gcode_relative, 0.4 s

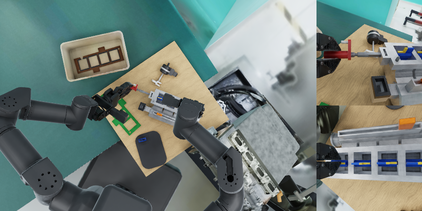R 471 -86 133, 2 -16 -99, 99 14 0, 4. L 422 231 97, 71 -25 -66, -70 -11 -70, 16. Camera 356 33 1532, 4 3 -100, 50 -87 0

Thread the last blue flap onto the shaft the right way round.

T1 G91 G1 X-0.4 Y0.2 Z-9.3 A0.0 B0.0 C0.0 S0.0
T2 G91 G1 X0.0 Y0.0 Z0.0 A0.0 B0.0 C0.0 S0.0
